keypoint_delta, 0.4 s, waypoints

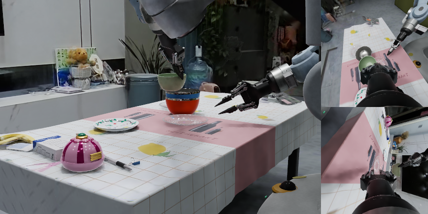R 188 232 1170, -88 46 10, -46 -89 4, 26. L 66 130 1178, 32 85 41, 60 15 -78, 3. Camera 281, 0 19 98, 100 0 0

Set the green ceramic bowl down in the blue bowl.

R500500500501503500497495500 L520507591507500488516502483
